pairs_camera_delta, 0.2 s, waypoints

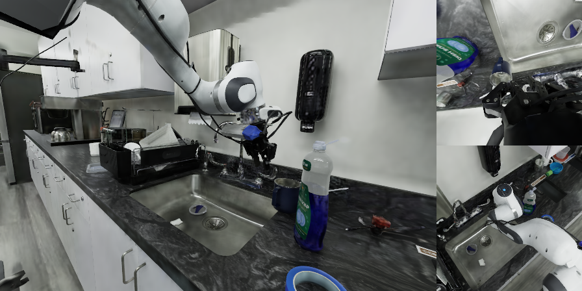R 158 71 641, 24 91 33, -57 -14 81, 41. Camera 471, 3 -99 -16

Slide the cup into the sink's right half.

position x=+49 y=+6 z=+7 rotation rx=+0.5 ry=-1.3 rz=-0.5 grip=-1
